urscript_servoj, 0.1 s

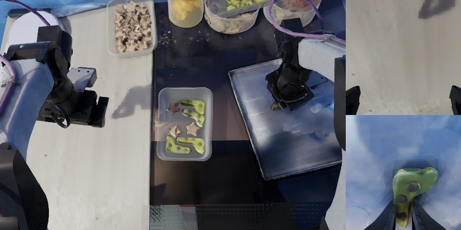R joints -1 118 73 -45 0 67, 360 -257 16, 0 1 -100, -93 -37 0, 14. L joints -5 108 86 -69 0 11, 346 218 134, -1 0 -100, -29 -96 0, 89. Camera -1 8 860, 41 1 -91, -14 -99 -8
servoj([-0.0189, 2.0647, 1.2752, -0.7813, -0.0051, 1.1744]) # right
rq_move(214) # right
servoj([-0.0904, 1.8803, 1.5042, -1.2065, 0.0003, 0.2002]) # left
rq_move(0) # left

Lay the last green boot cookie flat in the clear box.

servoj([-0.0190, 2.0471, 1.3033, -0.8252, -0.0051, 1.1741]) # right
rq_move(220) # right
